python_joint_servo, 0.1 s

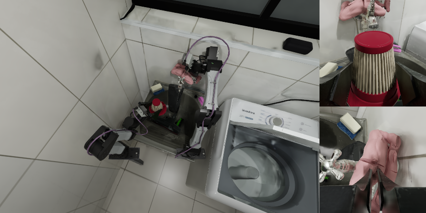R joints -8 112 131 -73 -47 -71, 461 -192 316, 50 67 -55, 86 -34 37, 9. L joints -32 78 10 85 17 -5, 268 2 206, 62 -73 29, -76 -65 0, 73. Camera -128 -37 970, 46 2 -89, 1 -100 -2
right.servo_j([-0.140, 1.962, 2.294, -1.272, -0.824, -1.246])
right.gripper.move(0.009)
left.servo_j([-0.552, 1.357, 0.175, 1.492, 0.295, -0.088])
left.gripper.move(0.073)

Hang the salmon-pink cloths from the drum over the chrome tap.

right.gripper.move(0.002)
left.servo_j([-0.559, 1.364, 0.172, 1.523, 0.298, -0.100])
left.gripper.move(0.040)
